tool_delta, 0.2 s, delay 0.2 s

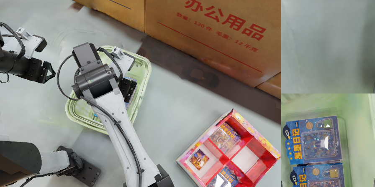R -70 557 236, 16 89 42, 90 4 -43, 82. L -334 546 278, 12 94 31, 95 -1 -32, 82. Camera 783, 0 94 34, 100 0 0

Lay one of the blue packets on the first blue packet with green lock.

R497475523507503492501 L500500500500500500501
